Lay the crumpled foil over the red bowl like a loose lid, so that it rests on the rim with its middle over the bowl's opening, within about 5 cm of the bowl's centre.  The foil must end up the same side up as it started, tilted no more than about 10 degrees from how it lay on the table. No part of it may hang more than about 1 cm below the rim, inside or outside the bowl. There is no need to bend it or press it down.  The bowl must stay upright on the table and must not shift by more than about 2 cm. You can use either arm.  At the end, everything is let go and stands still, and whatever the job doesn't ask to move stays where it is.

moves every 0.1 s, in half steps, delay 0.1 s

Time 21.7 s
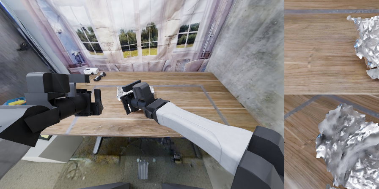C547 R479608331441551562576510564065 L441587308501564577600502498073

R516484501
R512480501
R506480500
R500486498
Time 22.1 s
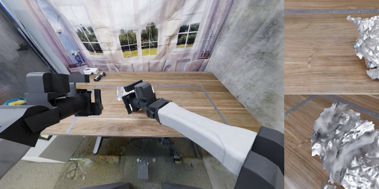C547 R481607331441551563576509564065 L441587308501564577600502498073

R498498498
R498504498
R500506500
R500506500
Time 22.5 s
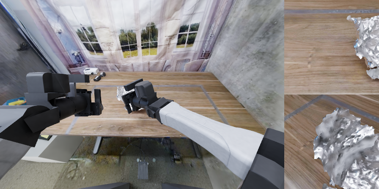C547 R481605331440550563576509565065 L441587308501564577600502498073

R500504500
R500506500
R500504500
R500504500
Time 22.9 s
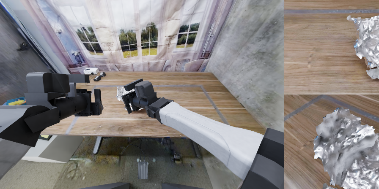C547 R481605331440550563576509565065 L441587308501564577600502498073

R500504500
R500504500
hold
hold
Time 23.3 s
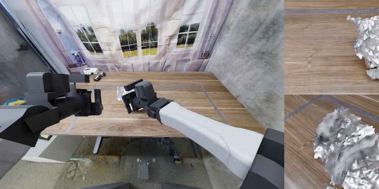C547 R481605331440550563576509565065 L441587308501564577600502498073

hold
hold
hold
hold
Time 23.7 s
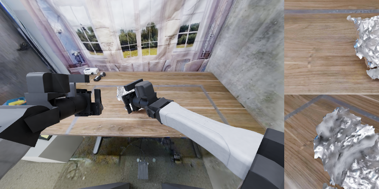C547 R481605331440550563576509565065 L441587308501564577600502498073

done
